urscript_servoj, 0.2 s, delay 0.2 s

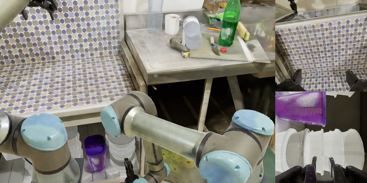R joints 136 9 95 -104 123 -89, 387 77 152, 98 22 0, 0 0 100, 27. L joints 73 -127 111 -102 -83 -16, 368 369 953, 47 -1 -88, -2 100 -2, 88. Camera -562 66 1242, 83 -4 -55, -5 -100 0
servoj([2.3748, 0.1547, 1.6589, -1.8144, 2.1522, -1.5585]) # right
rq_move(177) # right
servoj([1.2805, -2.2174, 1.9447, -1.7881, -1.4469, -0.2734]) # left
rq_move(0) # left

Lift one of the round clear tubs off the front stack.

servoj([2.3342, 0.1449, 1.6306, -1.7759, 2.1118, -1.5593]) # right
rq_move(176) # right
